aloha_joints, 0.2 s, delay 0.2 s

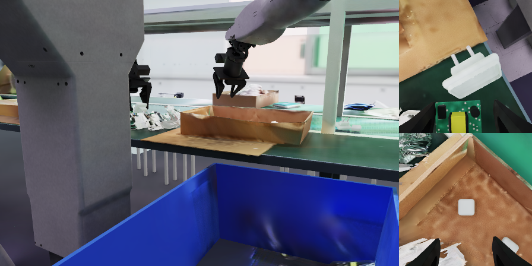R joints -61 -54 92 108 -74 -39 -10, 537 -96 125, 34 41 -85, 77 -64 0, 49. L joints 14 51 -44 -115 -15 18 76, 350 125 90, -20 -42 -88, -91 42 1, 57. Camera -496 -616 231, 84 50 -20, 51 -86 0
[0.238, 0.893, -0.776, -2.013, -0.256, 0.308, 1.331, 0.63, -1.071, -0.946, 1.605, 1.880, -1.287, -0.689, -0.170, 0.55]

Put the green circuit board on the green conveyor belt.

[0.188, 0.871, -0.672, -2.012, -0.196, 0.542, 1.221, 0.30, -1.064, -0.949, 1.606, 1.885, -1.287, -0.682, -0.180, 0.55]
